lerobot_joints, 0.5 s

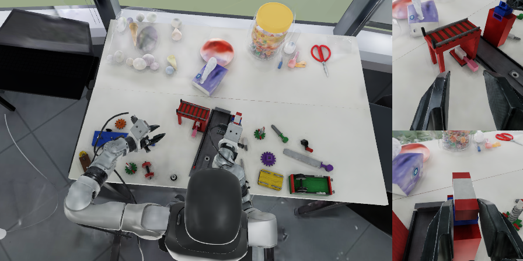R joints -31 4 20 -28 27 54 -64, 357 -84 134, 92 -27 -27, -28 -96 -1, 23. L joints 3 99 -9 -14 -81 -6 -30, 296 178 158, 62 -69 -38, -74 -67 1, 31. Camera -41 37 993, 39 2 -92, 9 -100 2
{"right_j1.pos": -30.6, "right_j2.pos": 4.2, "right_j3.pos": 20.1, "right_j4.pos": -27.6, "right_j5.pos": 27.3, "right_j6.pos": 53.9, "right_j7.pos": -63.8, "right_grip.pos": 26, "left_j1.pos": 3.0, "left_j2.pos": 99.0, "left_j3.pos": -9.2, "left_j4.pos": -13.6, "left_j5.pos": -80.6, "left_j6.pos": -6.3, "left_j7.pos": -30.4, "left_grip.pos": 36}

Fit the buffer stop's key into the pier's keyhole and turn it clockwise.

{"right_j1.pos": -28.2, "right_j2.pos": 5.6, "right_j3.pos": 22.5, "right_j4.pos": -32.7, "right_j5.pos": 27.0, "right_j6.pos": 57.3, "right_j7.pos": -66.8, "right_grip.pos": 37, "left_j1.pos": 3.0, "left_j2.pos": 99.0, "left_j3.pos": -9.2, "left_j4.pos": -13.6, "left_j5.pos": -80.6, "left_j6.pos": -6.3, "left_j7.pos": -30.4, "left_grip.pos": 37}
